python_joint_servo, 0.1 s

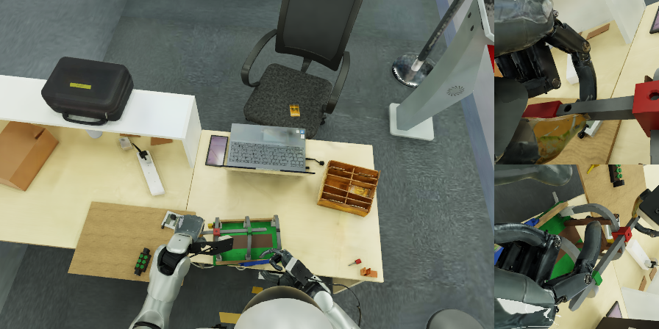R joints -10 -16 41 -104 -6 0 2, 276 -9 233, -11 99 -1, 99 11 7, 36, tips 26 106 127, 18 148 136, 2 107 74, -19 110 78, -39 109 74. L joints -20 6 -15 -115 -64 -62 23, 387 206 163, 0 0 -100, -99 -11 0, 10, tips 56 -119 109, 55 -137 127, 28 -105 68, 7 -114 72, -12 -119 68. Camera 74 43 1320, 46 1 -89, 5 -100 1
right.servo_j([-0.180, -0.274, 0.723, -1.817, -0.109, -0.004, 0.043])
right.gripper.move(0.036)
right.move_thumb(0.026, 0.106, 0.127)
right.move_index(0.018, 0.148, 0.136)
right.move_middle(0.002, 0.107, 0.074)
right.move_ring(-0.019, 0.110, 0.078)
right.move_little(-0.039, 0.109, 0.074)
left.servo_j([-0.350, 0.099, -0.255, -2.009, -1.116, -1.074, 0.402])
left.gripper.move(0.010)
left.move_thumb(0.056, -0.119, 0.109)
left.move_index(0.055, -0.137, 0.127)
left.move_middle(0.028, -0.105, 0.068)
left.move_ring(0.007, -0.114, 0.072)
left.move_little(-0.012, -0.119, 0.068)

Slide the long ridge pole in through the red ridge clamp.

right.gripper.move(0.040)
right.move_thumb(0.026, 0.107, 0.127)
left.servo_j([-0.350, 0.072, -0.255, -2.002, -1.160, -1.081, 0.378])
left.gripper.move(0.000)
left.move_thumb(0.056, -0.118, 0.110)
